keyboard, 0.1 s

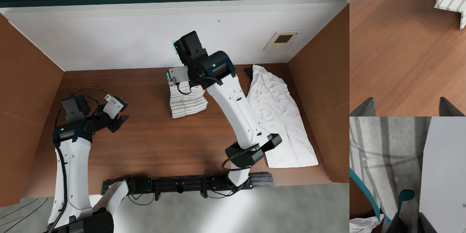R 77 454 381, 7 73 68, -26 -64 72, 12. L -230 560 236, 37 73 58, 75 14 -65, 50. Camera 804, 0 93 37, 100 1 0

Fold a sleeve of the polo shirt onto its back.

R> d3 r12 w4 i2 q1 l1 x11 L> d3 r5 w5 i2 l1 x1
